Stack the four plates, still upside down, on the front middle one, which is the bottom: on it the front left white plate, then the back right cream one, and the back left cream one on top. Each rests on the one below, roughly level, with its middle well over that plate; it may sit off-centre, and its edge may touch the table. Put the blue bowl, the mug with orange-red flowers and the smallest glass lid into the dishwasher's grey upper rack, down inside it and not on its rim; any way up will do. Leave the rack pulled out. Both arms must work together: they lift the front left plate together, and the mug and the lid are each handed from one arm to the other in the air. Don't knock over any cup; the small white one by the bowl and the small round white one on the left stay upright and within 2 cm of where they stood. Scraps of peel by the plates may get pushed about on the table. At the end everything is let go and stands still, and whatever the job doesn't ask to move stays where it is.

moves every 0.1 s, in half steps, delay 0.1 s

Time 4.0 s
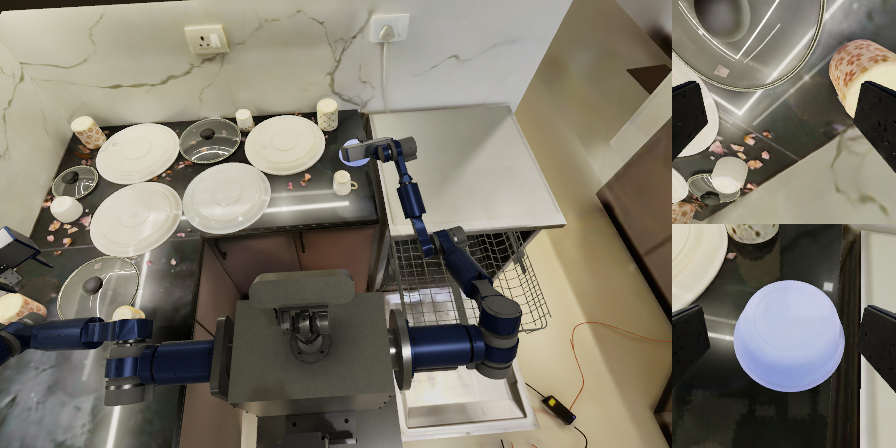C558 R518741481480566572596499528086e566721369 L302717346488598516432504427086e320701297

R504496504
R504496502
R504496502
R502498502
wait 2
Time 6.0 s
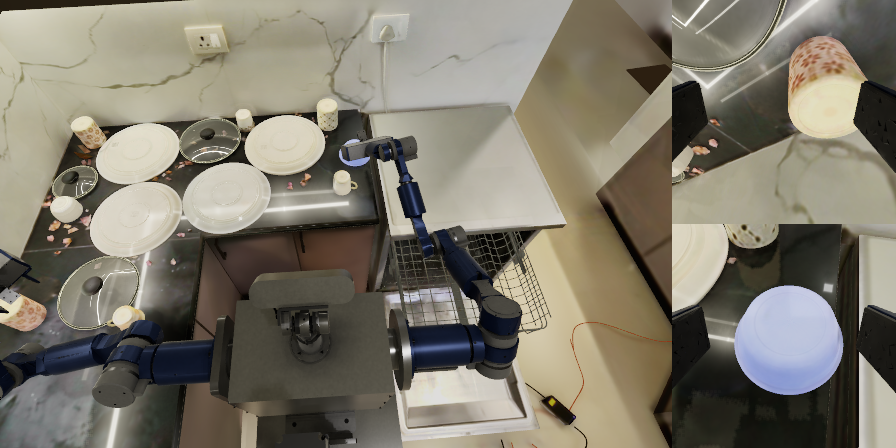C558 R518740482480566573596499527086e566721370 L291726336474595518451503413086e321709282

L479498477501490510500e502498466
L483496479499494510500e502496470
L485494483499494510500e502494474
L489492487501496508500e501496478
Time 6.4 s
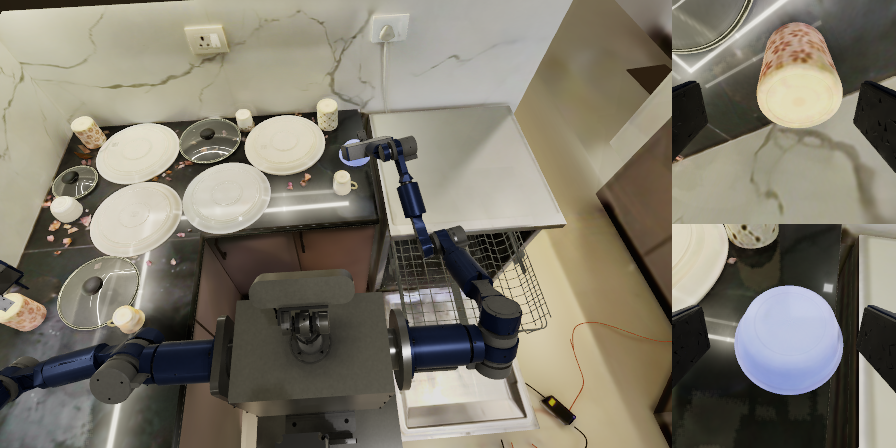C558 R518740482480566573596499527086e566721370 L287725331466592517457501410086e322709275

L491494489502498506500e501498484
L494498494e501498492
Le500498498
hold
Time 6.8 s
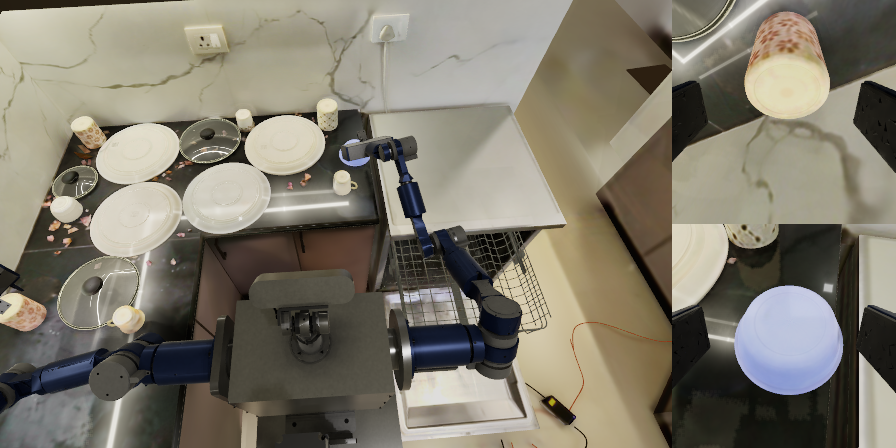C558 R518740482480566573596499527086e566721370 L285724330462591517458500409086e322708272

hold
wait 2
R499508508
R499516516
R498530528
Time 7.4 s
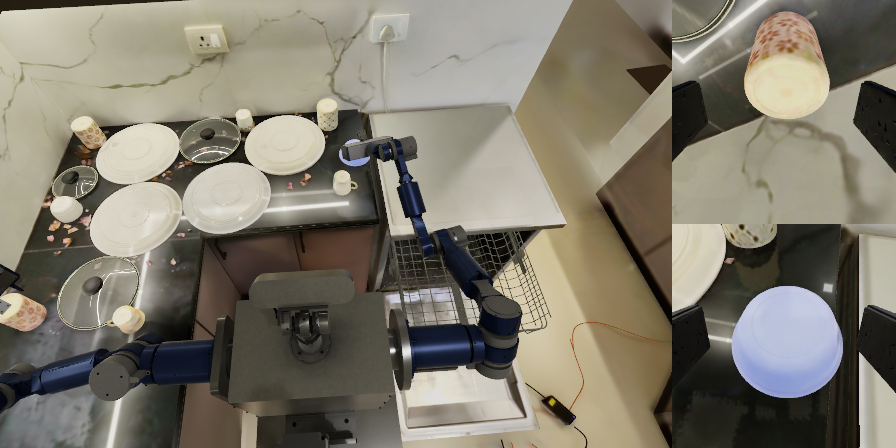C558 R518741483480566573596500527086e566720370 L285724330462591517458500409086e322708272

R496538540
R494532532
R495520520
R495514514
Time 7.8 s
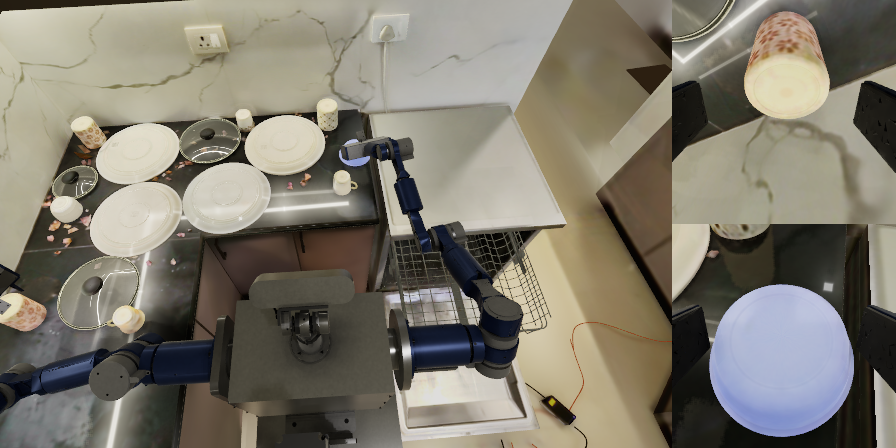C558 R517748490480566573596500527086e564716371 L285724330462591517458500409086e322708272

R495512512
R497508510
R498506506
R500506502
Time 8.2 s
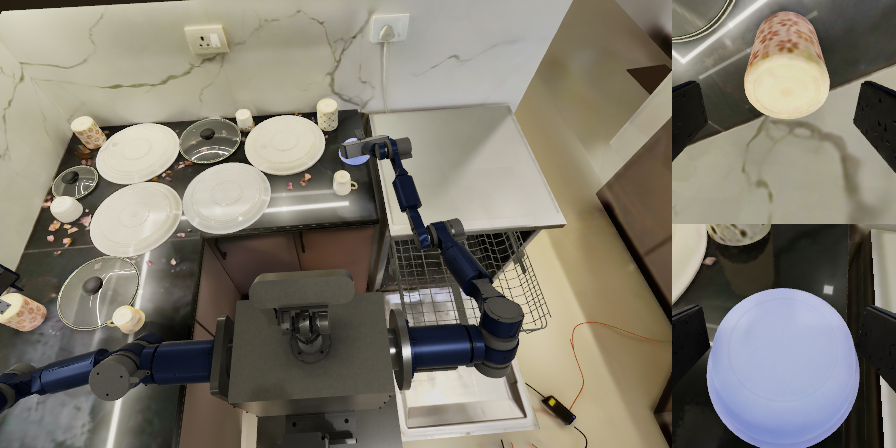C558 R517749493480565573596500527086e562713372 L285724330462591517458500409086e322708272

R500504500
hold
hold
hold
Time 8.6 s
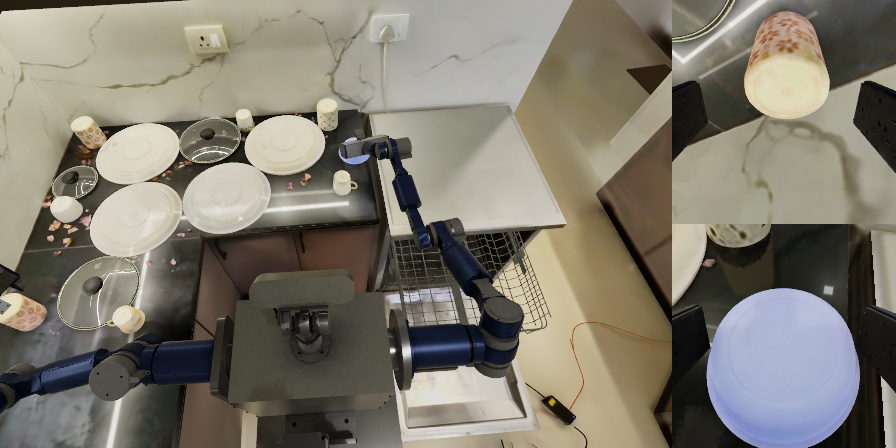C558 R517749493480565573596500527086e562712372 L285724330462591517458500409086e322708272

hold
R500502498498500500489
R500502500498500500489
R500500500500500500491
R500500498500500500491
R500502500500500500491
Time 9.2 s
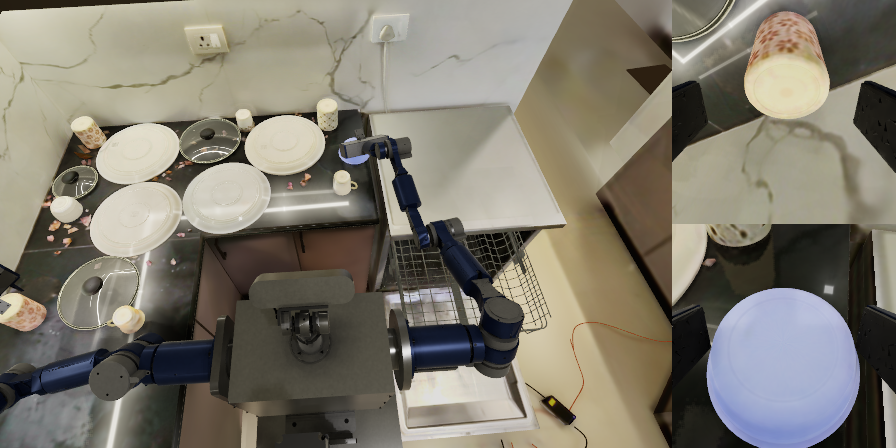C558 R516749493480565573596500527085e562712372 L285724330462591517458500409086e322708272

hold
hold
R500484500
R500470500
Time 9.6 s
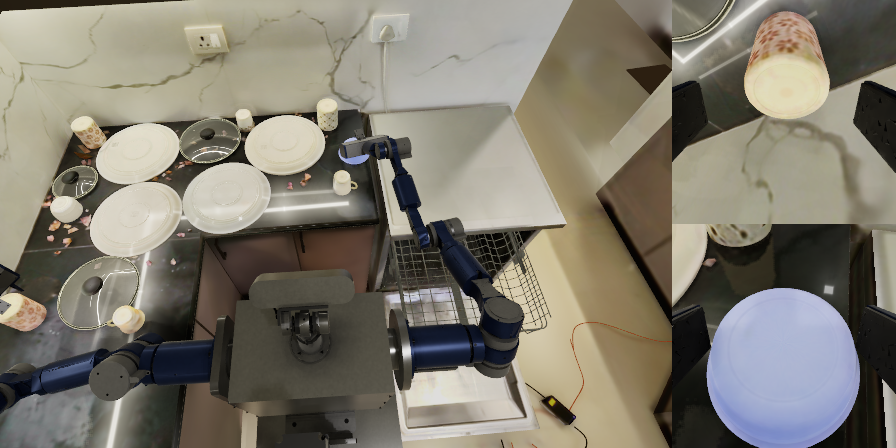C558 R516749493480565573596500527085e562711372 L285724330462591517458500409086e322708272

R500436500
R500408502
R504406492500500500490
R509414479
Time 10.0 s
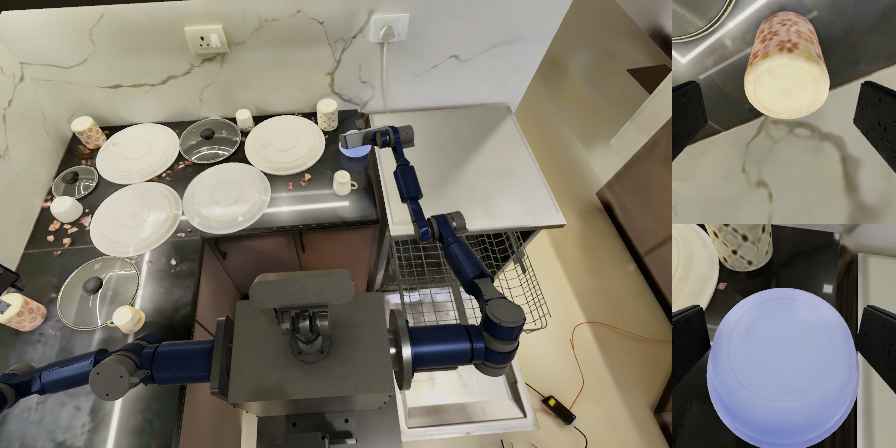C558 R517736492480566572596499527085e562707373 L285724330462591517458500409086e322708272

R516448463498500500490
R521478451496500498490
R526490441494500498490
R530494436494500500490
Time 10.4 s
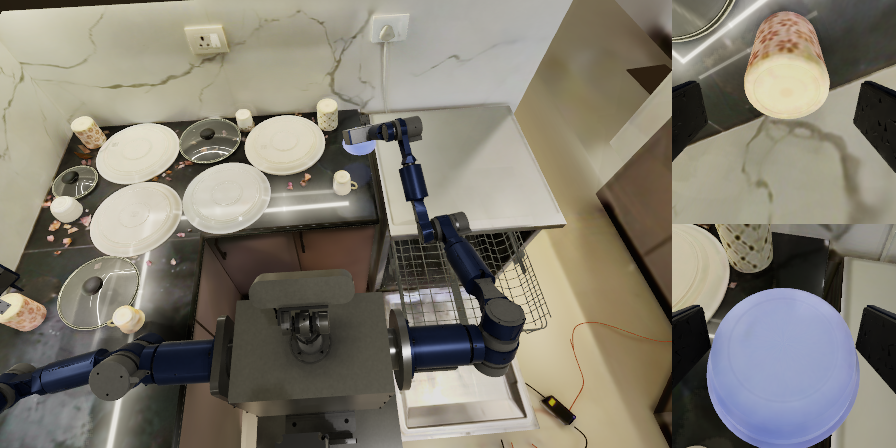C558 R521727482481569570596499527085e565709373 L285724330462591517458500409086e322708272

R532496430494500500490
R533494424494500498490
R526496443494500498490
R516496465
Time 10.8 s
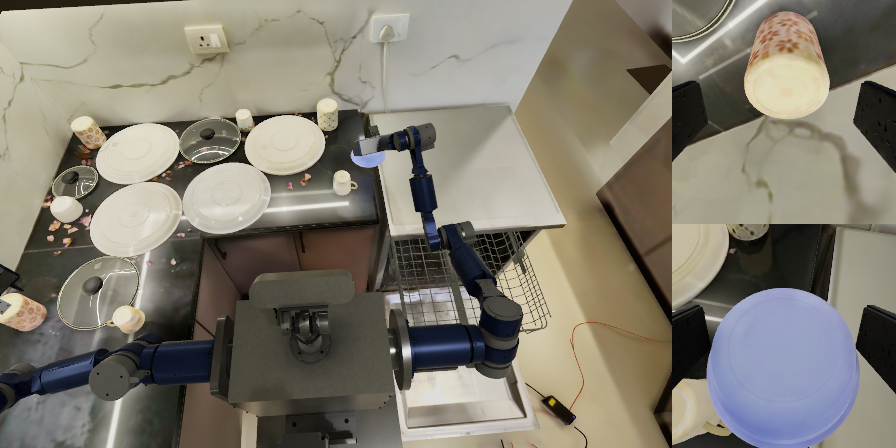C558 R527726467482573566596500527085e571717372 L285724330462591517458500409086e322708272

R507496484e498512496
Re492506498
hold
hold
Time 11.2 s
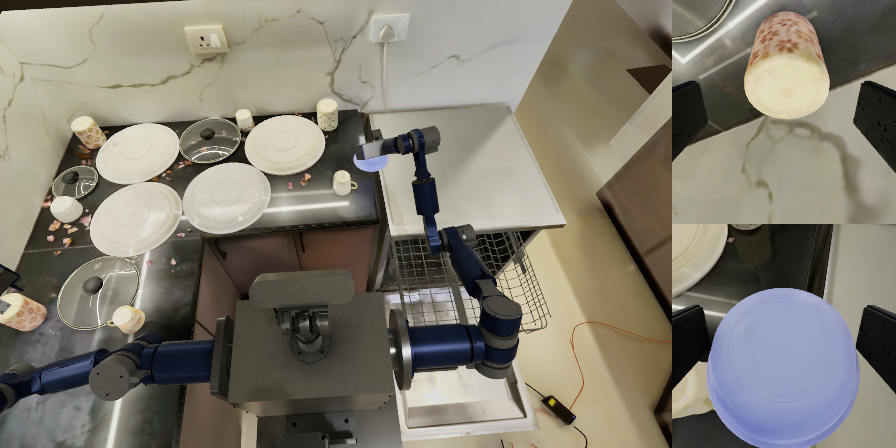C558 R529726464482573566596500527086e572719371 L285724330462591517458500409086e322708272

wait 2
R502490502502500500490e506498502
R512466507510498497490e522490505
R521436509520498495490e545480511
R529410510526496494490e567468514
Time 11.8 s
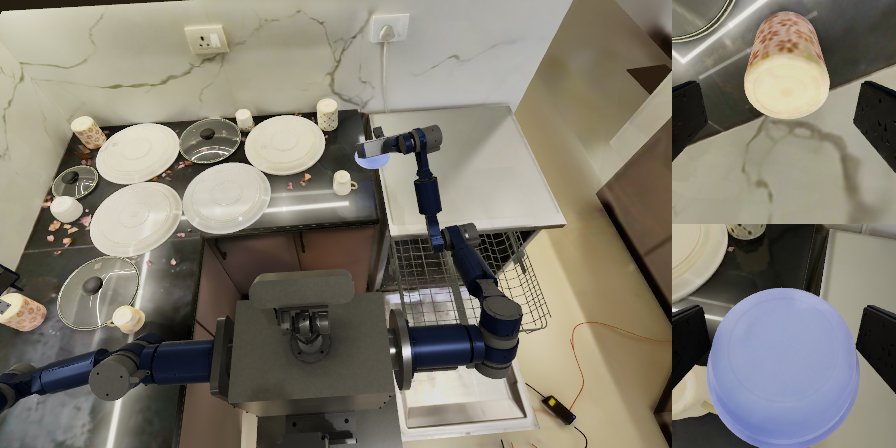C558 R530721465482570569596497528086e575717372 L285724330462591517458500409086e322708272

R536396502531494488490e583454513
R539394488531492486490e602444506
R540406472529490482490e616434497
R549426455525488480490e627424482
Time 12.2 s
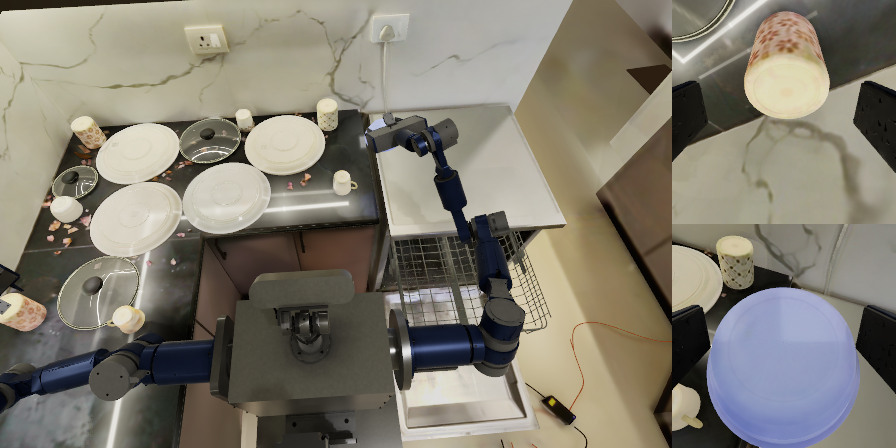C558 R537700464484555582593482531086e594707373 L285724330462591517458500409086e322708272

R556460437517488479490e634422464
R569496424509490479490e636418444
R582532411497492480490e633420424
R599564396487498483490e624426406
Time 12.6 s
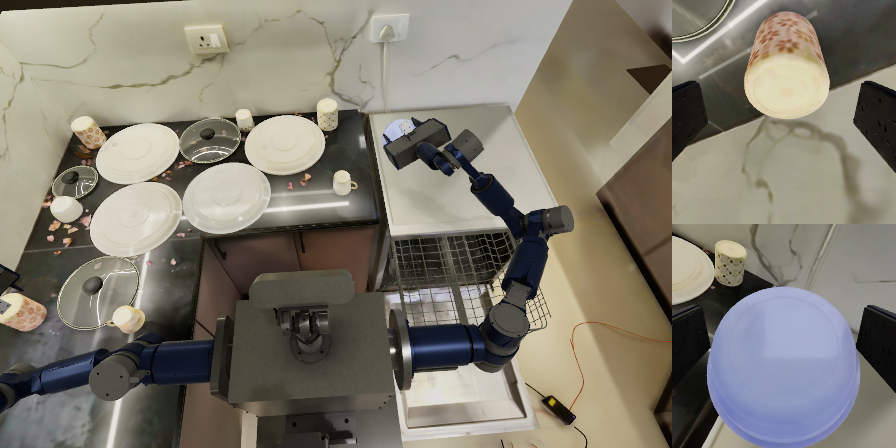C558 R549694449483549586586465537086e622691364 L285724330462591517458500409086e322708272

R610588379479504487490e615436387
R611604365470508494490e602450376
R605610352464512502490e588466367
R588610343463514510490e573482366
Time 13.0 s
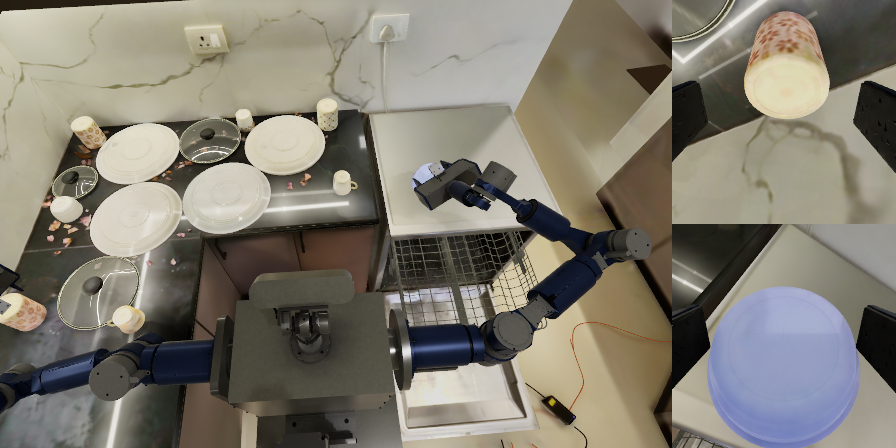C558 R572715421490565575585466541086e646678341 L285724330462591517458500409086e322708272

R566602340463516514490e558496369
R540590346465516518490e539504384
R520574365469516520490e529512396
R507556386475512518490e519514417
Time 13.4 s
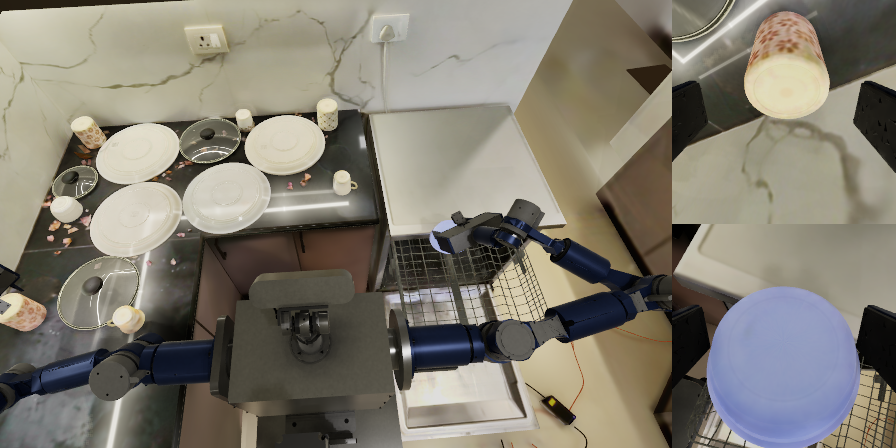C558 R584736387489582556592487537086e657677315 L285724330462591517458500409086e322708272

R497536418483508515490e512514439
R497520454489506509490e504508468
R499506482e501502490
R498500496
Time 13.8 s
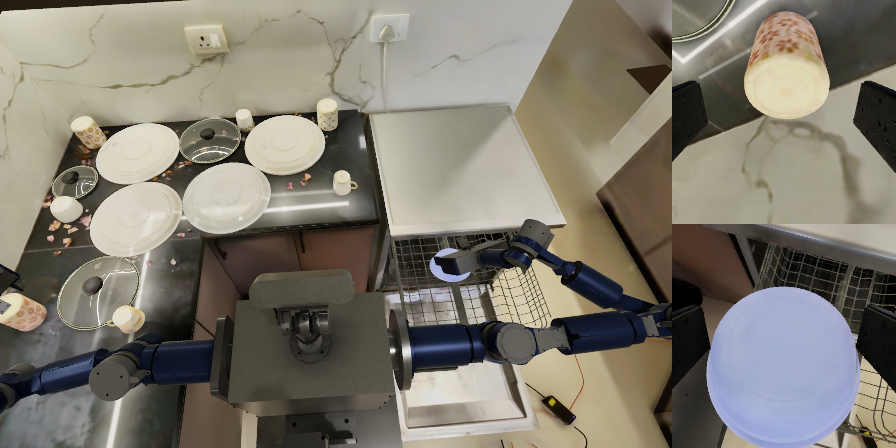C558 R584743372484587547594499533086e659679303 L285724330462591517458500409086e322708272

hold
hold
hold
R500516500
R502528500502502500490
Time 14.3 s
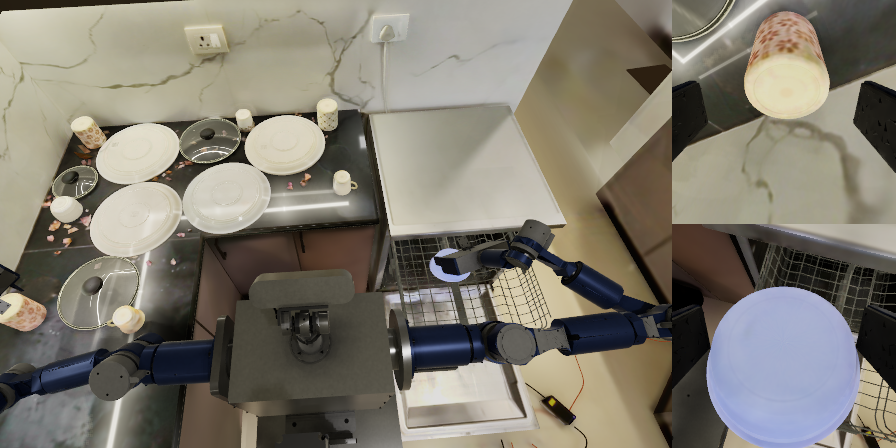C558 R584743372484587547595500532086e659679303 L285724330462591517458500409086e322708272

R504556500502504500490
R506582500502506500490
R506592500502506500490
R506594500504506500490
